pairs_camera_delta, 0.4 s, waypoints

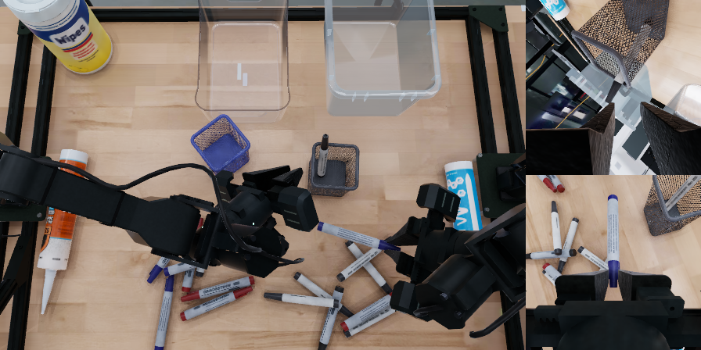R 203 114 648, -39 12 91, 34 -91 26, 12. L 44 -5 657, 64 -55 53, -71 -16 69, 23. Camera 773, 0 -22 -98

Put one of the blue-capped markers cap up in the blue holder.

R: position x=-31 y=-40 z=-85 rotation rx=-16.9 ry=+0.1 rz=+41.8 grip=-12 | L: position x=-25 y=+73 z=+15 rotation rx=-37.8 ry=+14.4 rz=-9.2 grip=+5
